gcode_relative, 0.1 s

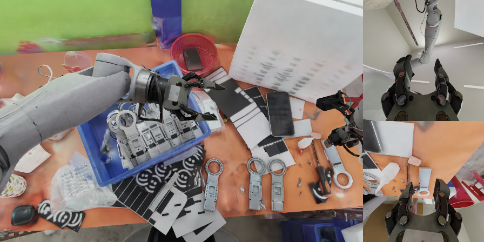R 386 -468 53, -9 -3 -100, 28 -96 1, 54. L 406 -65 326, -24 -97 1, 92 -22 34, 53. Camera 198 13 851, 30 0 -95, 1 -100 0

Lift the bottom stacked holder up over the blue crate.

T1 G91 G1 X-0.4 Y0.4 Z-1.8 A0.0 B0.0 C0.0 S54.0
T2 G91 G1 X0.0 Y0.0 Z0.0 A0.0 B0.0 C0.0 S54.3
